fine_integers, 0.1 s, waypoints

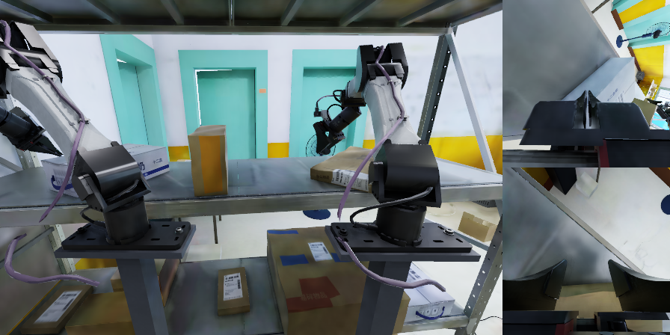R 566 -277 51, 49 51 -71, 72 -69 0, 87. L 309 638 100, 74 -8 -67, 49 -63 61, 2. Camera -308 3 241, 95 3 -30, 3 -100 -1
56581,-27703,5130,-24411,-10422,-10170,8667,30886,63800,9989,23187,10593,9730,184

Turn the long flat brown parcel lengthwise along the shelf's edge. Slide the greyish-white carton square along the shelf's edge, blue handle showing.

57107,-30897,4299,-24445,-11383,-9681,8699,29747,64468,7049,23366,10368,9933,208
